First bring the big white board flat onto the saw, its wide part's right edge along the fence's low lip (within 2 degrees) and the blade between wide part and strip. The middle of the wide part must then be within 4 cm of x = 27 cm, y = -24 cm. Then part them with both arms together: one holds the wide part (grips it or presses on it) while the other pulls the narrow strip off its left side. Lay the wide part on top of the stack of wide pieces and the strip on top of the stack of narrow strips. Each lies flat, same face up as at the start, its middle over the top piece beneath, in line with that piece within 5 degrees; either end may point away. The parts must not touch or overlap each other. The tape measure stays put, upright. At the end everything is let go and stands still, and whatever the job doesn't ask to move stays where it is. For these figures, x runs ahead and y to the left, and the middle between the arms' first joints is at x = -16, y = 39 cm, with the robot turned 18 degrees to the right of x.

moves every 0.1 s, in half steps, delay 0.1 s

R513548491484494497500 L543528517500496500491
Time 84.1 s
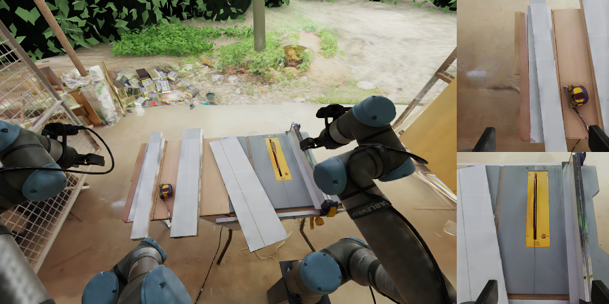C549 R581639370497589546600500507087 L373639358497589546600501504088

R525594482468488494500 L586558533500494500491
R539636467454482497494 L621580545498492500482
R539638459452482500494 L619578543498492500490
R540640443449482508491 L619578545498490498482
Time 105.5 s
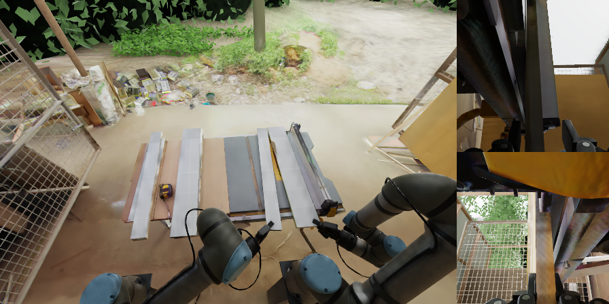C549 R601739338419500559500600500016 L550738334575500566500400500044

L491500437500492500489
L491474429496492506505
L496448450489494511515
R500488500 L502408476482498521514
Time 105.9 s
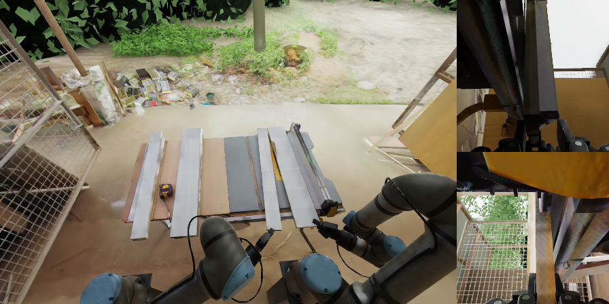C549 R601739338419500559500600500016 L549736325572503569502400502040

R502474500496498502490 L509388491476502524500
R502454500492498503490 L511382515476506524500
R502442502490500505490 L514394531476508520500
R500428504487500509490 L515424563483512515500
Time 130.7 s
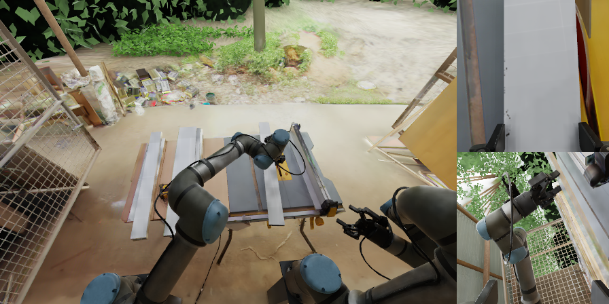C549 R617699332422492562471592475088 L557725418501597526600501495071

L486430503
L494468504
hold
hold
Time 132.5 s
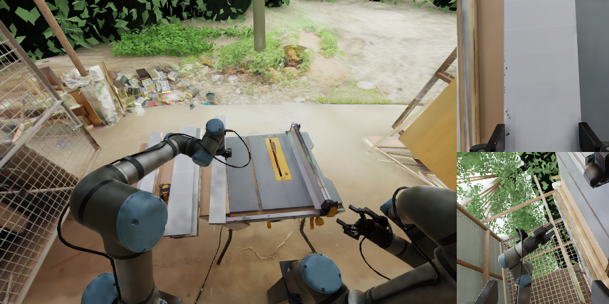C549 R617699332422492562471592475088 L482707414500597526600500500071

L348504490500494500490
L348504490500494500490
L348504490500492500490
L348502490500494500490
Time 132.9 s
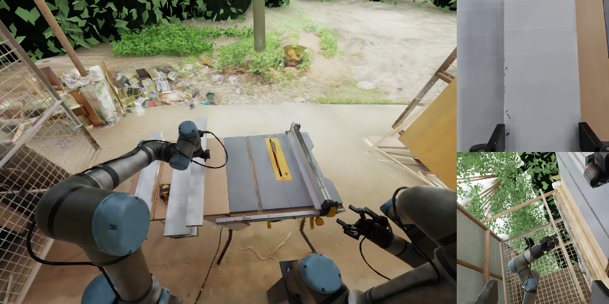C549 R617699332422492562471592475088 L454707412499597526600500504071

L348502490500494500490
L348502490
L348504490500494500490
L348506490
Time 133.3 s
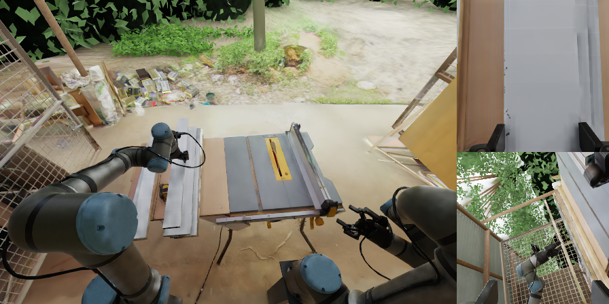C549 R617699332422492562471592475088 L426707411498597526600500507071

L350506491500494500490
L364516492
L378526493500494500490
L400546492
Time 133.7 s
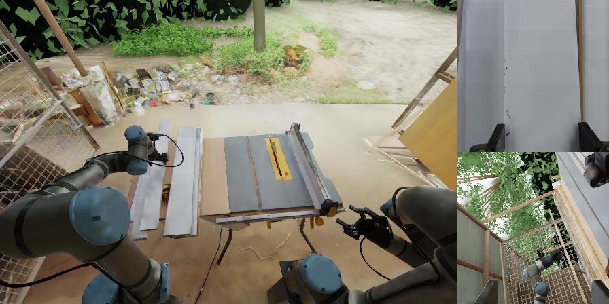C549 R617699332422492562471592475088 L400709409497597526599500510071

L414560493
L432574493
L438576495
L464566495
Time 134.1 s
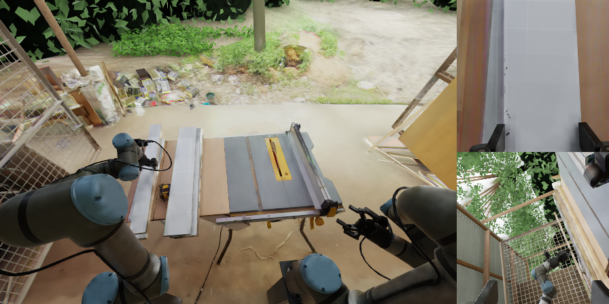C549 R617699332422492562471592475088 L383721408497596526599500511071

L484552497
L502536498
L500528498
L500518498
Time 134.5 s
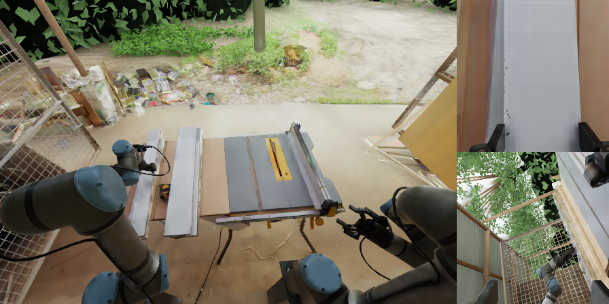C549 R617699332422492562471592475088 L381727408497596526599500512071

L502512498
L502508498
L502506498
L502506498
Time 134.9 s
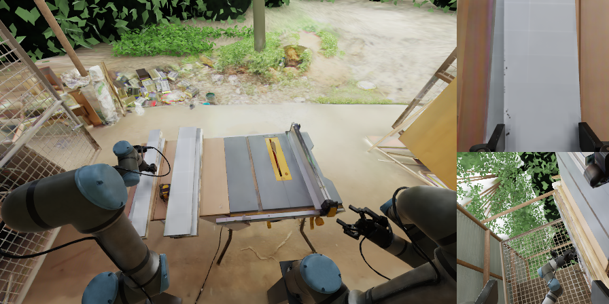C549 R617699332422492562471592475088 L381729408497597526599500511071

L502504498
L502504498
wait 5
L500502500500500500517
L500502500500500500517
L500500500500500500517
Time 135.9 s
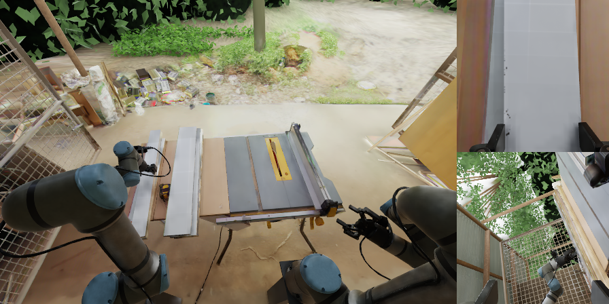C549 R617699332422492562471592475088 L381729408497597526599500511074

L500500500500500500511
hold
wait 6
L501466492
L501432484
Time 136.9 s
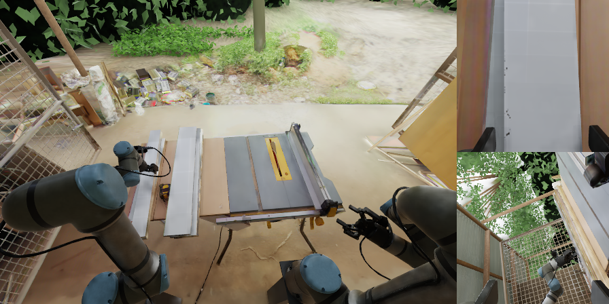C549 R617699332422492562471592475088 L381729408497597526599500511088

L500392476
L498382476
L498388478
L500402480
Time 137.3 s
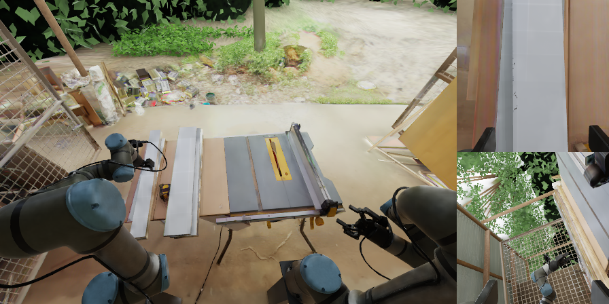C549 R617699332422492562471592475088 L382712404497597526599500511088

L499442488
L498472496
hold
hold
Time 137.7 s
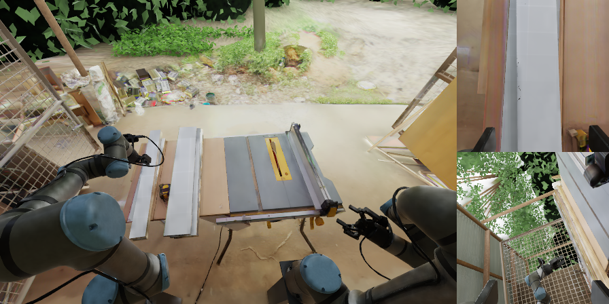C549 R617699332422492562471592475088 L382702402497597526599500511088

hold
hold
hold
hold
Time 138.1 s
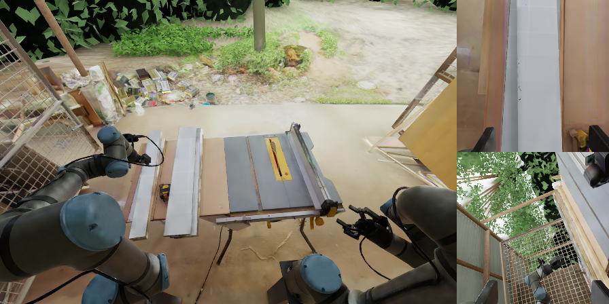C549 R617699332422492562471592475088 L382702402497597526599500511088

hold
hold
hold
hold
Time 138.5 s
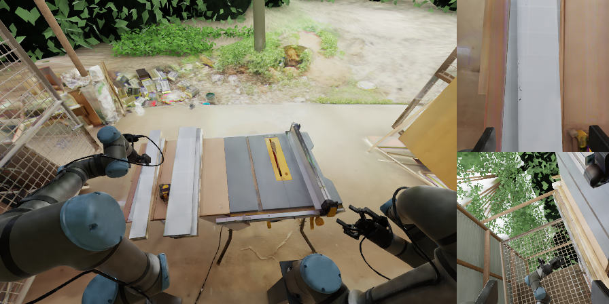C549 R617699332422492562471592475088 L382702402497597526599500511088

hold
hold
hold
hold
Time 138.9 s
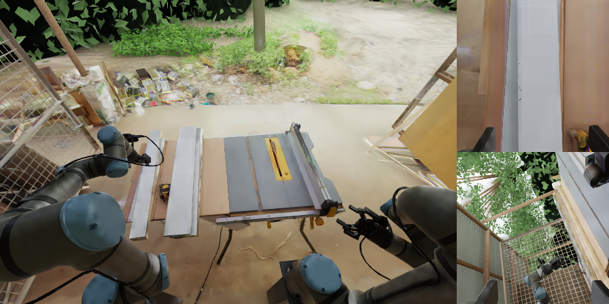C549 R617699332422492562471592475088 L382702402497597526599500511088

done
